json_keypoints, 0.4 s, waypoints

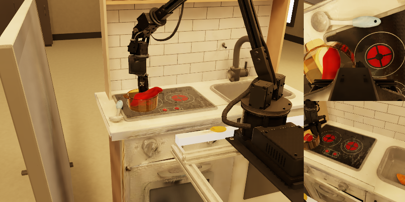R 287 183 131, -8 1 -100, 95 -30 -8, 4. Camera -479 381 442, 88 -26 -40, -28 -96 1
{"arm": {"points": [296.8, 182.4, 250.8, 275.3, 186.6, 132.2, 298.2, 179.5, 130.2]}}

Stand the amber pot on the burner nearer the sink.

{"arm": {"points": [345.3, 96.5, 250.3, 328.6, 99.7, 131.1, 347.6, 93.6, 130.0]}}
